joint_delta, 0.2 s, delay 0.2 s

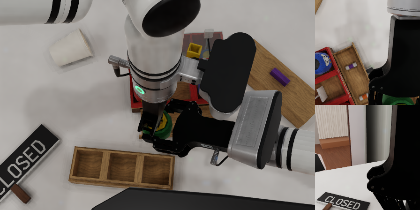R joints 9 84 45 112 -105 20 -39, 291 5 195, 38 81 -44, 91 -42 0, 52. L joints -111 -82 -11 -77 58 -64 41, 293 8 215, 0 0 -100, -91 42 0, 5. Camera 105 21 764, 36 -3 -93, -8 -100 0

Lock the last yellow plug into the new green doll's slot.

R500500500500500500500459 L506489507499508513495495
